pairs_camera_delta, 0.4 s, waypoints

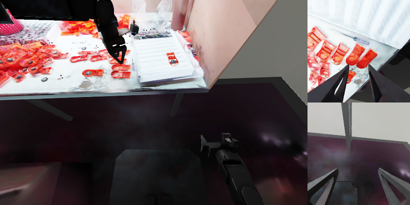R 289 168 501, 8 -45 89, 99 -8 -12, 99. L -149 -189 437, 1 51 86, 50 74 -44, 48. Base. Camera 353, -1 -50 -87

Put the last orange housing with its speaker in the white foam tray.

R: rotation rx=+0.0 ry=+0.0 rz=-0.1 | L: position x=-101 y=+18 z=-5 rotation rx=+0.9 ry=+12.8 rz=+23.6 grip=-1 | base forward=+0 left=+0 turn_left=+0.0
